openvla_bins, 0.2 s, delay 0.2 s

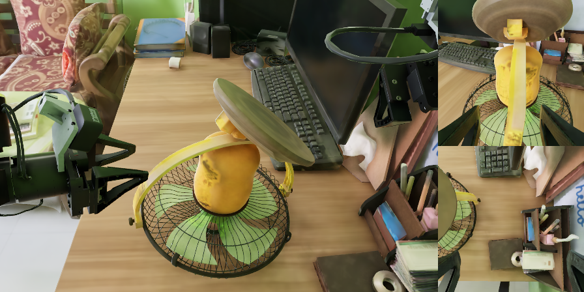R 256 -37 418, -2 36 93, 100 -1 3, 98. L -124 23 466, 85 -12 51, 46 63 -62, 56. Camera 560, -1 -74 -67

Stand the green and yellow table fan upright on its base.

128 128 128 128 128 128 255 128 128 128 127 128 127 144
